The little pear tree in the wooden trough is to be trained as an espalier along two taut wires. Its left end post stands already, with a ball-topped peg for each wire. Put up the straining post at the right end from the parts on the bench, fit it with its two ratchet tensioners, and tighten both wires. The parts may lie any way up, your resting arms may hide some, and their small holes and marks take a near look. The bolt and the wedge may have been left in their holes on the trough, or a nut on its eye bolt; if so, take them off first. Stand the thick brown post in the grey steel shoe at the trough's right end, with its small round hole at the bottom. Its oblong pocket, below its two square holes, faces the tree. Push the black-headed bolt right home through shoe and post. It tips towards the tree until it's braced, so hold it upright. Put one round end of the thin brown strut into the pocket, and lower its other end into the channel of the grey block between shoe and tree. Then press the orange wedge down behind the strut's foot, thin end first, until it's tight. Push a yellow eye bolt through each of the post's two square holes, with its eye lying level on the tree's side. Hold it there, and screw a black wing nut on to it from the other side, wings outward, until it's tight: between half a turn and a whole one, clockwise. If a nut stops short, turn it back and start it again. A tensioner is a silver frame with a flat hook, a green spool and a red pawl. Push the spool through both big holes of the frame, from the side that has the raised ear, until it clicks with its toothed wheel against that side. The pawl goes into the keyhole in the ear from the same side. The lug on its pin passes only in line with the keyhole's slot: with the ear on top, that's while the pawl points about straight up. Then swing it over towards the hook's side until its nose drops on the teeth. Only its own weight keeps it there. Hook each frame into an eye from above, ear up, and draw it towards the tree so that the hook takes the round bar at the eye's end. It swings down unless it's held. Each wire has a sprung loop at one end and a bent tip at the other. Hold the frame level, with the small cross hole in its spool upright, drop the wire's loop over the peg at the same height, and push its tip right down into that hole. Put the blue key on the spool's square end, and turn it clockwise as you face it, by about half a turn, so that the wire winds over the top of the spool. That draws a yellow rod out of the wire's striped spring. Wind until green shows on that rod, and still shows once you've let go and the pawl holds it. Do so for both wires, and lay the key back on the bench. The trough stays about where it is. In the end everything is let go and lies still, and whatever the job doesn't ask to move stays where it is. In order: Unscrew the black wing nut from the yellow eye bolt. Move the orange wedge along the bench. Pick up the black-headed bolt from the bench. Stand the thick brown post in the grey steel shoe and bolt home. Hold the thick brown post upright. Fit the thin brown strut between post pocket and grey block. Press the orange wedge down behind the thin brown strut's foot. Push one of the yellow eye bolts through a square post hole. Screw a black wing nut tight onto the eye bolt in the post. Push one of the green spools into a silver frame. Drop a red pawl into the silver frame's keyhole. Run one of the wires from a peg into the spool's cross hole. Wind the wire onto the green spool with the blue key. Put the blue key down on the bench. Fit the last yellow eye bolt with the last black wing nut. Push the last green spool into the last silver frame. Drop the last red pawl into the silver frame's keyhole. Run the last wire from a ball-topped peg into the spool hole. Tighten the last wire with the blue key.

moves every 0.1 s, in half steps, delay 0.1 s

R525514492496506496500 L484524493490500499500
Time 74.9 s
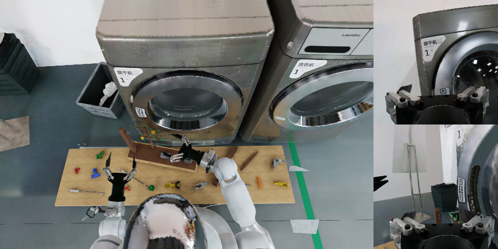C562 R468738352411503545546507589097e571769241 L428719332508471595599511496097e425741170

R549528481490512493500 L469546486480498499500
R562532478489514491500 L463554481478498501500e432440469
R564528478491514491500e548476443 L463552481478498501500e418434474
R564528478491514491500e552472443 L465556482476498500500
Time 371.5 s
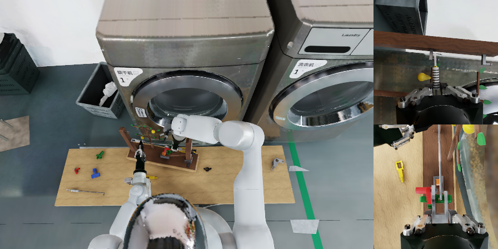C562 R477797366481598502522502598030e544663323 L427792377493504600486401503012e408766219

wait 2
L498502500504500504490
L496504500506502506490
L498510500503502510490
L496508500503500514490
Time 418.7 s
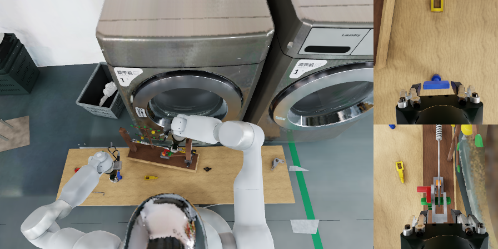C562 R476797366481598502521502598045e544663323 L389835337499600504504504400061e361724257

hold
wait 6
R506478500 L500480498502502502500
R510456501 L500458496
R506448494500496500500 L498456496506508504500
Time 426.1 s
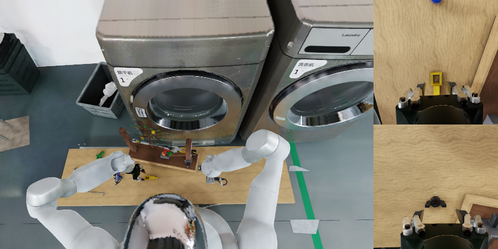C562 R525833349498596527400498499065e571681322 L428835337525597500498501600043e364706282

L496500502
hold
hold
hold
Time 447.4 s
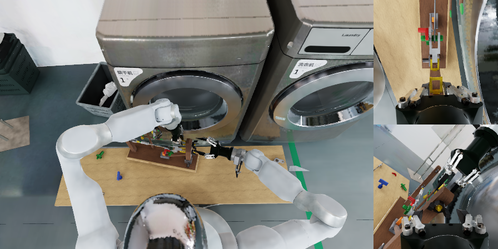C562 R505768362408517537515430570068e621717265 L488767364522597495516501599026e408658314

R496500498536502494500e497522484
R494492502538502497500
R494494500536500494500
R494496500536500494500
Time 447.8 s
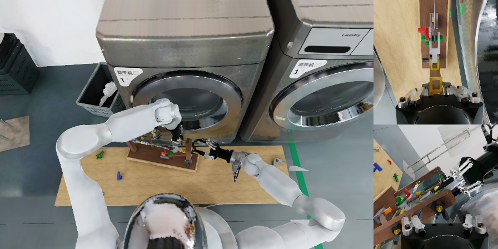C562 R505767361409509541511411544068e620720262 L488767364522597495516501599026e408658314

R496498504536502494500
R496500504536502494500
R494500502536500494500
R494500504536500494500
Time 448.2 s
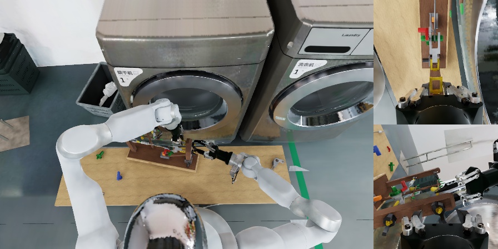C562 R504767361410503543507403521068e619723262 L488767364522597495516501599026e408658314

R494498504536502494500
R494500504536502494500
R494500502536502494500
R494500504532502494500
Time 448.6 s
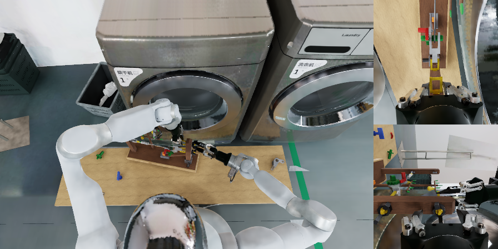C562 R503767362410494543501401490068e617728262 L488767364522597495516501599026e408658314

R494500502526500496500
R496500502518500497500
R498502502512500499500
R498500500506500500460
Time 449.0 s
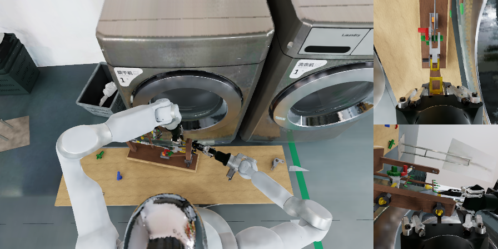C562 R502766362410491542499403476068e615730263 L488767364522597495516501599026e408658314

R498502502502500500460
R498500500502500500460
R498500500500500500461
R498500500500500500473
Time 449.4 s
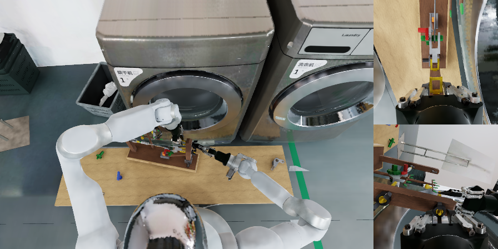C562 R502767362410490542499403474025e615730263 L488767364522597495516501599026e408658314

R498498500500500500475
R498498500500500500476
R498498498500500500476
hold
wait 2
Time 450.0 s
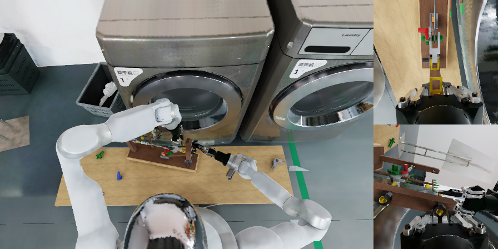C562 R502767362410490542498403474025e615730263 L488767364522597495516501599026e408658314

hold
R498500500484500503490
R498500500470500506490
R500500500466498506490
R502498500464498506490
R502498500464498506490
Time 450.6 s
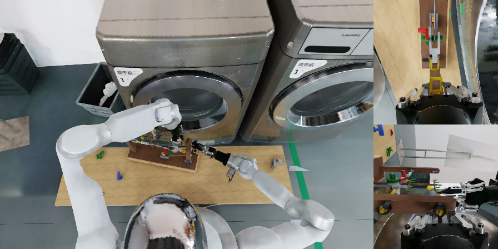C562 R502767362410496544503400497025e616728262 L488767364522597495516501599026e408658314

R502500500466500506490
R502500500466500506490
R502500502466498506490
R500500502466498506490
